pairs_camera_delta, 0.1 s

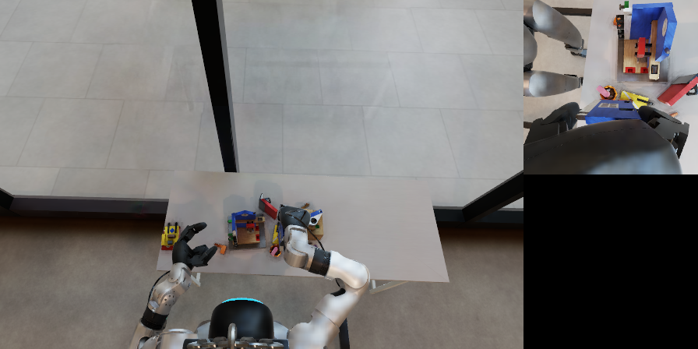R 59 168 950, -33 54 77, -10 -83 54, 68, tips -23 46 131, -27 123 125, -51 43 53. L -156 176 906, 79 -62 -3, -44 -60 67, 78, tips 22 32 128, 22 118 127, 47 33 51. Camera 1110, 2 -45 -89

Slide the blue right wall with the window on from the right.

R: position x=-7 y=-16 z=+29 rotation rx=+3.4 ry=+3.2 rz=-1.0 grip=-44 index index_x=+0 index_y=+0 index_z=+0 | L: position x=+0 y=+0 z=+0 grip=+6 thumb thumb_x=+0 thumb_y=+0 thumb_z=+0 index index_x=+0 index_y=-1 index_z=+0
